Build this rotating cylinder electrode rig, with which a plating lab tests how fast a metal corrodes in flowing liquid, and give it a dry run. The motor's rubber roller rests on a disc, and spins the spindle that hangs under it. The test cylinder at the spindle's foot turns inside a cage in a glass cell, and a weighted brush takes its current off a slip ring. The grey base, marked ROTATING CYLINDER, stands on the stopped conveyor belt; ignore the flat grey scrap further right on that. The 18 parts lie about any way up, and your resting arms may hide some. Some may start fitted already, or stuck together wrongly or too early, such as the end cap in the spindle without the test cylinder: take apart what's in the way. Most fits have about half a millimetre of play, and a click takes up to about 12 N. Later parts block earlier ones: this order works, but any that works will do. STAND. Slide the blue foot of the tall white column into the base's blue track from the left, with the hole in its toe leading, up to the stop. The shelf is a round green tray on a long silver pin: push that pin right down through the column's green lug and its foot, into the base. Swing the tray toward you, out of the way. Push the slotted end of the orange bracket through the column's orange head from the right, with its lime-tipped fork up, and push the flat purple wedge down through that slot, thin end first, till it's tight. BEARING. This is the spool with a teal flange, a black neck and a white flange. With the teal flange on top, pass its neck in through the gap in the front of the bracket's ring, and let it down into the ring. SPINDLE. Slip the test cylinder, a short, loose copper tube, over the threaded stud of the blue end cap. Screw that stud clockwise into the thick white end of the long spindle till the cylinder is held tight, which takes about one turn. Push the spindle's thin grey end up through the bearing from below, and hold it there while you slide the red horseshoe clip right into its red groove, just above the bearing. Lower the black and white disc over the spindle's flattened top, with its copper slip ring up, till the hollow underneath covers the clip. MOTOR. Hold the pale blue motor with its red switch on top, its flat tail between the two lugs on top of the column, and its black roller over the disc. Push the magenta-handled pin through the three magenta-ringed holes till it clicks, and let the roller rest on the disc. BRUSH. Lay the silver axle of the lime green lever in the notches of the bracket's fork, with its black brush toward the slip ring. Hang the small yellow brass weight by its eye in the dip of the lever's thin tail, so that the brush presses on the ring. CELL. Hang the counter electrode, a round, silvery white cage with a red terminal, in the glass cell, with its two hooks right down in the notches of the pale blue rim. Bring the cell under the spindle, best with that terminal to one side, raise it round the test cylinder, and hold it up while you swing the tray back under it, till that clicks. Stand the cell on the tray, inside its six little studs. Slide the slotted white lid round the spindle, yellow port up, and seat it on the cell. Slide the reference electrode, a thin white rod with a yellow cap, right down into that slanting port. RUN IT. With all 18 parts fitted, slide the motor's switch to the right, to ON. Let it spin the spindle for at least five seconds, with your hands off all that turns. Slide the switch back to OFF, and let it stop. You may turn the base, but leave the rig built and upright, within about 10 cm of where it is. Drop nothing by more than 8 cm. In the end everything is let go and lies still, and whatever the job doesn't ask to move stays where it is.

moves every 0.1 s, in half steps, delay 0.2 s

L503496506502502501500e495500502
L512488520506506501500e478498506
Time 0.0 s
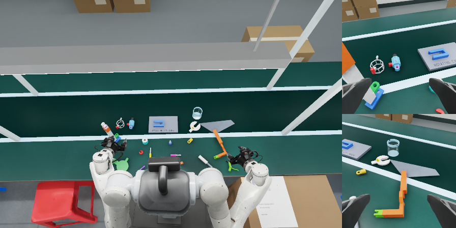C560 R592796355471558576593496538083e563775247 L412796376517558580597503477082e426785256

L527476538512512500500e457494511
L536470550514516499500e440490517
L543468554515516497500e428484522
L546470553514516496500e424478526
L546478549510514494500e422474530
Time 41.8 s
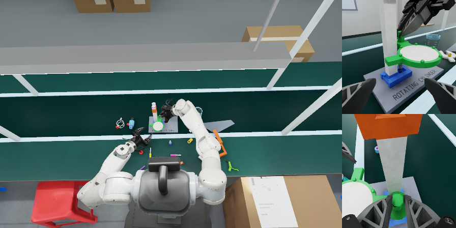C560 R475818428431571515520499598016e548762346 L455825403560529574578500437070e391774287

R500508500
R500508500
R500508500
R500508500
R500508500
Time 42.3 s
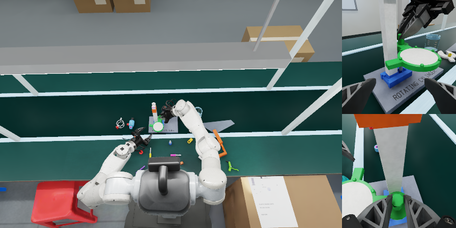C560 R475819428431571515520499598016e548762346 L455825403560529574578500437070e391774287

R500508500
R501508498
R501508498
R500510500
R500510500
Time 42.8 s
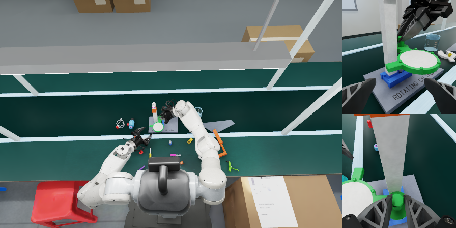C560 R475821428431571515520499598016e547762346 L455825403560529574578500437070e391774287

R500510500
R500508500
R501506498
R500506500
R500508500
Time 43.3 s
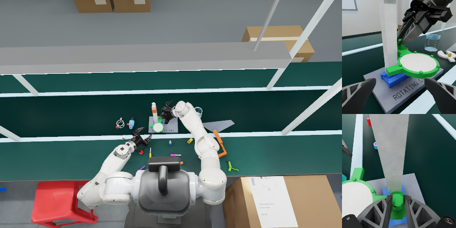C560 R475822428431571515520499598016e546762346 L455825403560529574578500437070e391774287

R500510500
R500508500
R500508500
R501508498
R500500500
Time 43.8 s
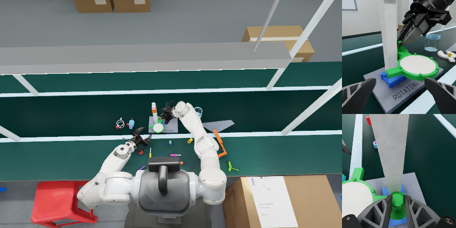C560 R475824428431571515520499598016e546762346 L455825403560529574578500437070e391774287

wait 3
R500502500
R500504500
R502508501
R500510500
R500510500
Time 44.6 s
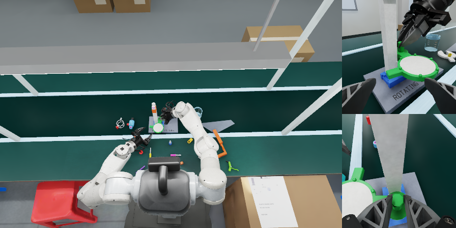C560 R475824428431571515520499598016e546762346 L455825403560529574578500437070e391774287

R500506500
R500508500
R500510500
R500510500
R500500500
